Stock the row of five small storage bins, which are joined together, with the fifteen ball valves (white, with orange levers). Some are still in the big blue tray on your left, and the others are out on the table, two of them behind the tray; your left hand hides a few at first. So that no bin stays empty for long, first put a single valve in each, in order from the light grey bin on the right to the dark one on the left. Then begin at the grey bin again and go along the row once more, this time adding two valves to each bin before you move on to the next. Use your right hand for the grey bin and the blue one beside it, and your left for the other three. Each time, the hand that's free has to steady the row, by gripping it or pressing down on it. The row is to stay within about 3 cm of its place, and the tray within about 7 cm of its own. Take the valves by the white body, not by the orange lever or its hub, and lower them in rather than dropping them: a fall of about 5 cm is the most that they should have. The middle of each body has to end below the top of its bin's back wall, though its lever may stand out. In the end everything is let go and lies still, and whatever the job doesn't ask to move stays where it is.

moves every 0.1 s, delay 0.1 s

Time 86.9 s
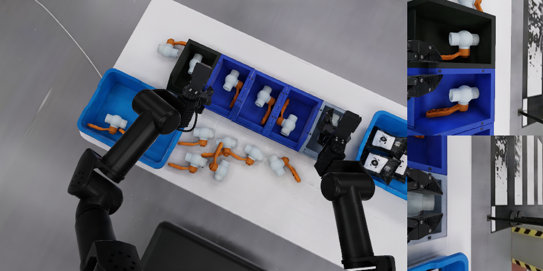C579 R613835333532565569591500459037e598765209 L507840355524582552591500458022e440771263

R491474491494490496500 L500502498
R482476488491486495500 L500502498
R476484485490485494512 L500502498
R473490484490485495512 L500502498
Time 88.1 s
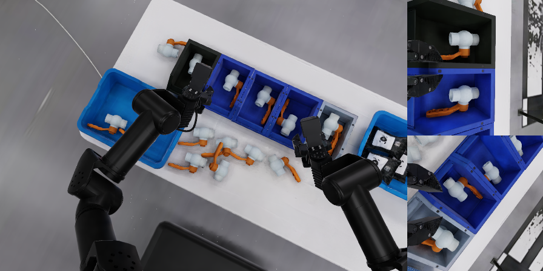C579 R584826313504585553595480525048e610752209 L507840355524582552591500458022e440771263

R472499481494482498500 L500502498
R473499482494482498500 L500502498
R474499482495482498500e503491503 L500502498
R472500481496481499500e503491502 L500502498
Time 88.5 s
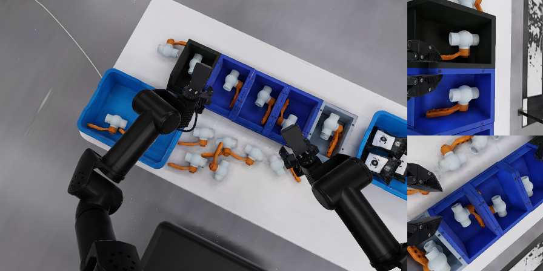C579 R572826305494589545584481550048e612747211 L507840355524582552591500458022e440771263

R470502481496481500500 L500502498
R475503483497483499500 L500502498
R484502490499489499500 L500502498
R487507493499490500500 L500502498
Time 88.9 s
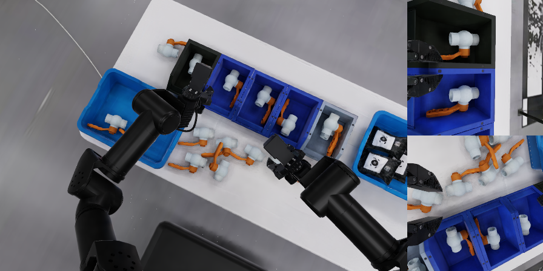C579 R561827298484591538569483570048e612744212 L507840355524582552591500458022e440771263

R488510494499490501500 L500502498
R490510493499492500500 L500502498
R494510497499493500500 L500502498
R496509500499493501500 L500502498
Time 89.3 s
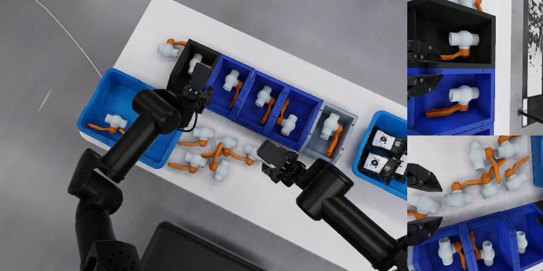C579 R557830295479592534560484578048e612743213 L507840355524582552591500458022e440771263

R499509501499495500500 L500502498
R500507501500496500500 L500502498
R498507501500496500500 L500502498
R500508500500496500500 L500502498
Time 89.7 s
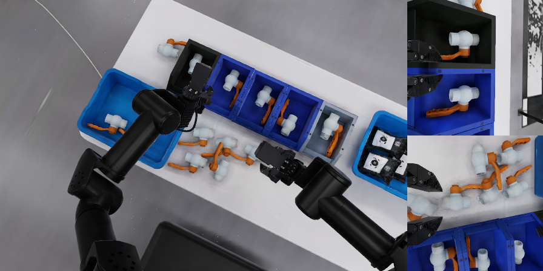C579 R556833296477592532554485583048e612742214 L507840355524582552591500458022e440771263

R500508501500496501500 L500502498
R500506501499497500500 L500502498
R501503500 L500502498
L500502498
